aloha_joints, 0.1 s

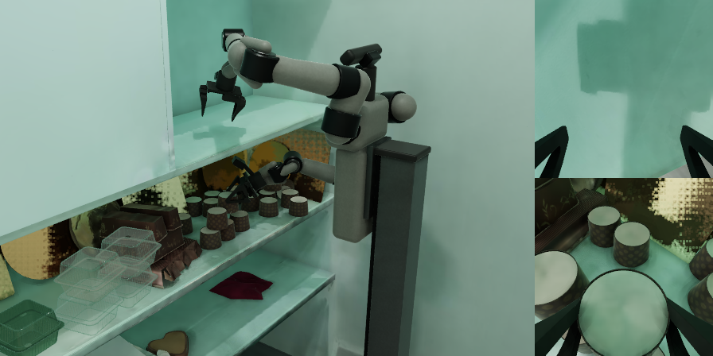R joints 12 21 -34 -132 0 47 -8, 435 63 123, 64 60 -48, 68 -73 0, 61. L joints -100 54 -67 -106 103 82 12, 395 151 430, 29 2 -96, -66 -72 -22, 89. Camera -742 1469 858, 55 -76 -34, -81 -59 0
[-1.751, 0.942, -1.170, -1.847, 1.805, 1.438, 0.207, 0.99, 0.204, 0.363, -0.602, -2.308, -0.007, 0.818, -0.147, 0.68]

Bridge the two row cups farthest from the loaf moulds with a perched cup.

[-1.751, 0.942, -1.170, -1.847, 1.805, 1.438, 0.207, 0.99, 0.211, 0.372, -0.609, -2.316, -0.005, 0.818, -0.142, 0.67]
